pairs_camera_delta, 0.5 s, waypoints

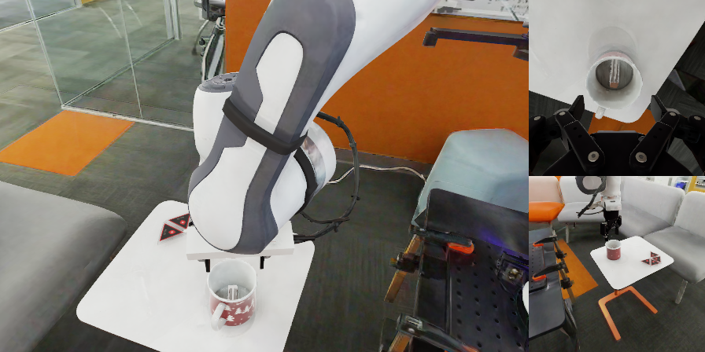R -52 159 607, -3 79 62, 100 -3 9, 87. Camera 632, 5 -79 -61

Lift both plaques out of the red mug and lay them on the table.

position x=-5 y=+2 z=+7 rotation rx=-0.2 ry=+0.0 rz=+1.0 grip=+1
